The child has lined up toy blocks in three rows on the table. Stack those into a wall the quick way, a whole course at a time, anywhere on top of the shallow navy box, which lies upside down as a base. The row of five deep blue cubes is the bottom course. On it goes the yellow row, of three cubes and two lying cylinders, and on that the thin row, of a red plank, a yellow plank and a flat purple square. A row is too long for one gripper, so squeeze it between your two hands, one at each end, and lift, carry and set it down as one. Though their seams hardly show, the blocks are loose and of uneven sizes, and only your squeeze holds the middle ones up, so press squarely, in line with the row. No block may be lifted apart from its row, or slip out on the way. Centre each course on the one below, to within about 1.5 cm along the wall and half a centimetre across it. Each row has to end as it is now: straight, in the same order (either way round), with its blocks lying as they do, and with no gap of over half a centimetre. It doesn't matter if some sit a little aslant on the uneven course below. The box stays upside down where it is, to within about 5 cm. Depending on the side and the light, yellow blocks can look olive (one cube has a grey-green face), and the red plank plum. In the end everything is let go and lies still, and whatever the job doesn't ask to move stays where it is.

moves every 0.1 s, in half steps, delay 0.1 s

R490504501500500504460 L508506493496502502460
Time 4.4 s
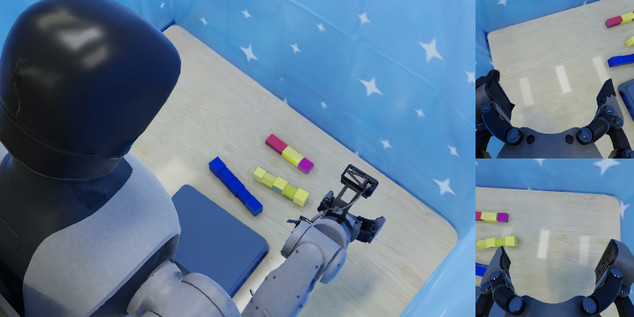C561 R564791388548561563580500440121e485784294 L438783472570559541551499414121e361772379

R478510503499498510460 L517512489490502503460
R452522505497496522460 L537526478480506505460
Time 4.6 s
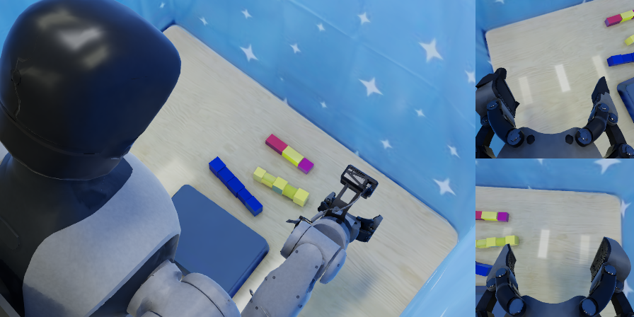C561 R563792387546562563580501440099e485784294 L439784471569561539551498414098e362772380

R436528508498496528460 L550540469472508508460
R428534509498494532460 L558548464469510510460
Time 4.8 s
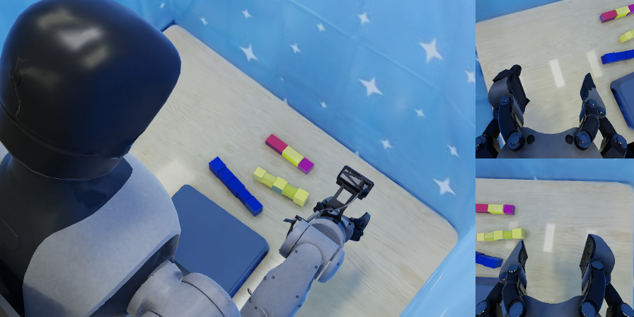C561 R557795388540567563581507441070e484784295 L442788469568566532549492413069e363773384

R422540507496494534460 L560552464467510510460e499500572
R426544503496496534460e495498492 L560554466467510510460e495494578
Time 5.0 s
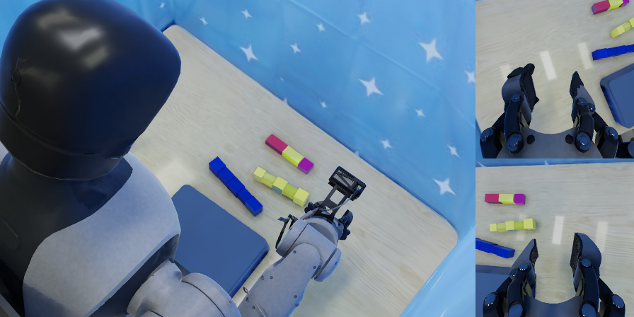C561 R550798388530572563580516443040e482784295 L448793465567571522547482414039e364774390

R424548505496494536467e503498486 L554560464467512512467
R430552501494492534483 L554560464467512510484
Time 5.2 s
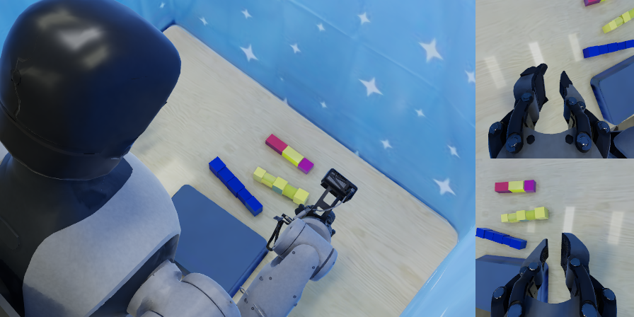C561 R542803389519575563578527444009e481784295 L454799461564576510545473415008e364773397

R432550502494494534500 L554560466467510510500e523494571
R432552506494496536500 L554562466465510510500e521490575
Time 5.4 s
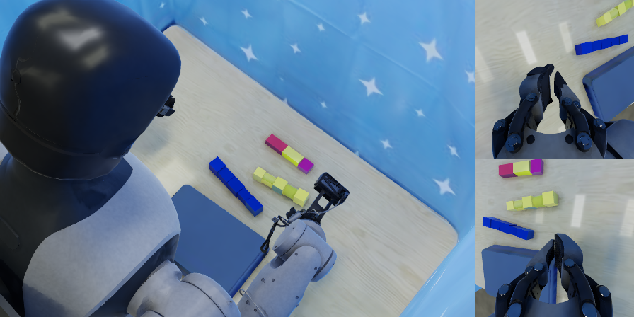C561 R535808389508579561576535445000e481784295 L460805457562579498543464417000e368774403

R433554510496494536500e519498485 L548566467467512512500
R439552514496494534500e535496482 L546562465469510512500
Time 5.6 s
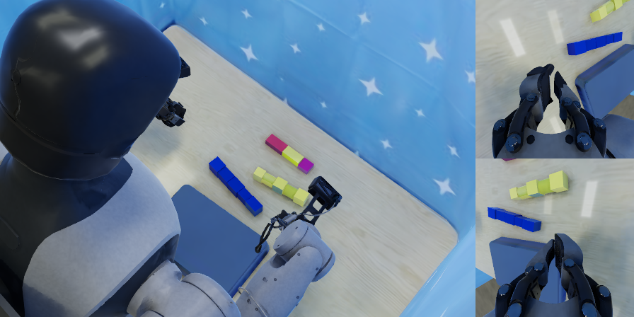C561 R528813390496579561571545446000e481784295 L465812454558580486542455421000e371773410

R450556509492494529500 L546558463469508510500e543494549
R465542514495496518500 L534544472480504505500e517488543
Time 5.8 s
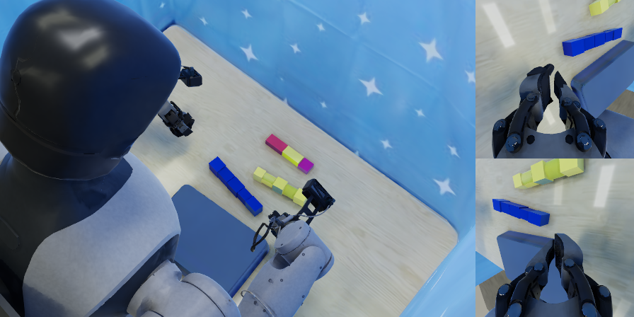C561 R522819391485579559567552447000e483784294 L470818450555580474541448425000e376773414

R475528518499498508500e522498493 L517534485494502504500
R487512513e523496486 L507516490
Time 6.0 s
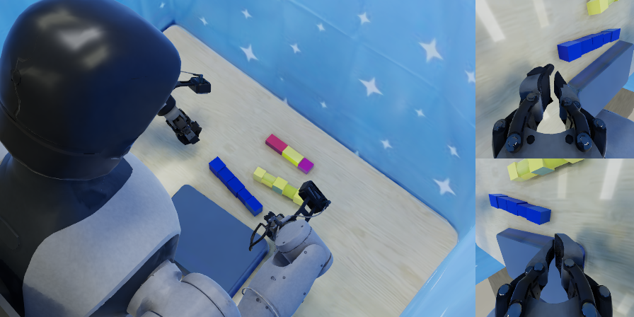C561 R518822393480579558564555446000e484784294 L473822448553579469541445428000e377772418

R498508498 L504504496e499496508
Le497496508
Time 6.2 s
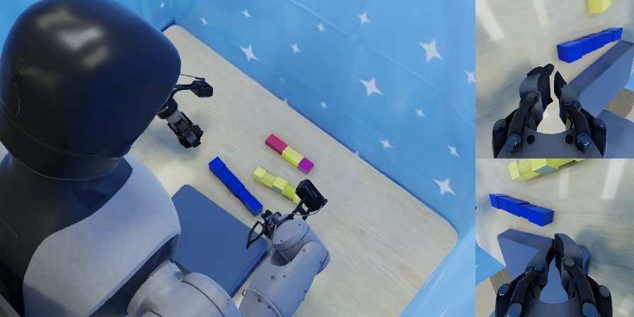C561 R518823394480579558564555447000e486783293 L473824447553579469541444428000e378772418

hold
hold
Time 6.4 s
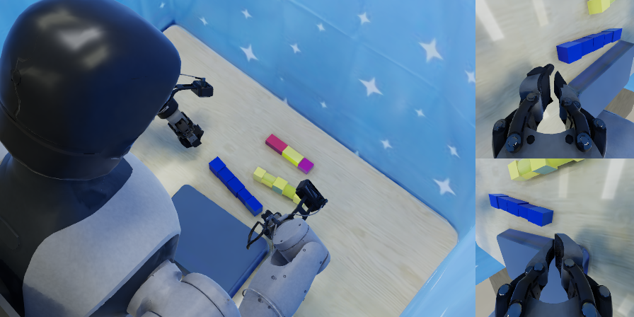C561 R518824394480579558564555447000e486783293 L473824447553579469541444428000e377772419

hold
R508504495 L497506508
R515510491 L493510516
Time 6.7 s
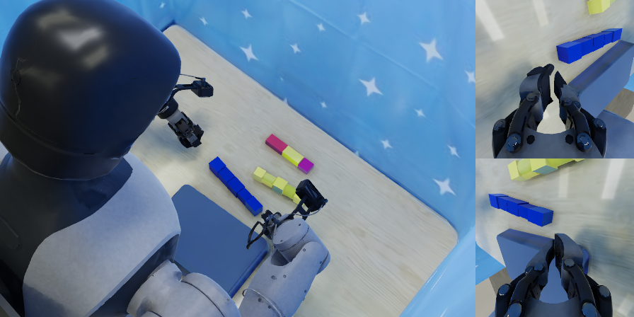C561 R518824394480579558564555447000e486783293 L473824447552579469541444428000e377772419

R497532516 L515530491e501494514
R473550546e513502513 L540548463e512502503
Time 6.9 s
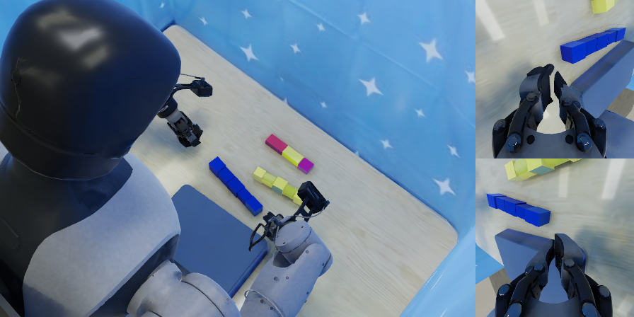C561 R519826394480579558564555447000e487783293 L474826448553579469541444428000e378772419

R457546551e513502515 L537550450
R466538534 L531538458
